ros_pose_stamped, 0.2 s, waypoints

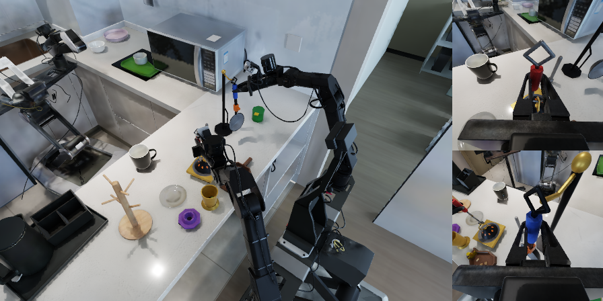R 532 -235 300, 77 52 -37, 52 -85 -10, 20. L 510 45 222, 89 -42 -20, -42 -91 1, 16. Camera -49 611 996, 41 -55 -73, -80 -60 1
right_pose: {position: {x: 0.5322, y: -0.2345, z: 0.2997}, orientation: {x: -0.803, y: -0.198, z: -0.529, w: 0.192}}
right_gripper: {position: 0.0198}
left_pose: {position: {x: 0.5097, y: 0.0451, z: 0.2224}, orientation: {x: 0.757, y: -0.167, z: 0.616, w: 0.140}}
left_gripper: {position: 0.0158}

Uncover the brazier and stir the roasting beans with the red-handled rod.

right_pose: {position: {x: 0.5462, y: -0.2365, z: 0.2947}, orientation: {x: -0.804, y: -0.198, z: -0.528, w: 0.190}}
right_gripper: {position: 0.0000}
left_pose: {position: {x: 0.5097, y: 0.0451, z: 0.2024}, orientation: {x: 0.761, y: -0.167, z: 0.612, w: 0.138}}
left_gripper: {position: 0.0000}
